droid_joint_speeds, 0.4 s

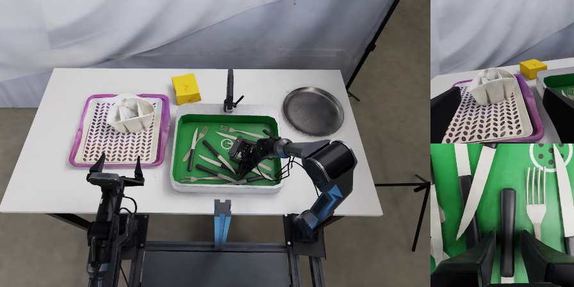R joints 39 100 -39 21 21 -44, 245 -114 21, 16 25 -95, 85 -53 0, 28. L joints -4 -2 -1 -4 13 13, 182 292 218, 100 -3 -8, -5 -99 -16, 100. Camera -170 3 974, 47 -1 -88, -2 -100 0

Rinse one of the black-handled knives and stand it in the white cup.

[0.00, 0.00, -0.01, -0.01, 0.01, 0.00, 0.73, 0.00, 0.00, 0.00, 0.00, 0.00, 0.00, 0.00]
